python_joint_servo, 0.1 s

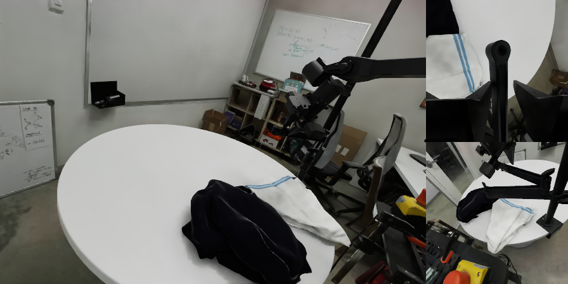R joints -26 140 126 -51 0 -80, 520 -249 244, 38 -18 -91, 73 -54 42, 32. Camera 392 473 403, 44 -81 -38, -78 -56 28
arm.servo_j([-0.445, 2.438, 2.203, -0.896, -0.001, -1.401])
arm.gripper.move(0.032)

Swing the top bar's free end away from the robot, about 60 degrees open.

arm.servo_j([-0.452, 2.454, 2.205, -0.819, 0.000, -1.332])
arm.gripper.move(0.031)
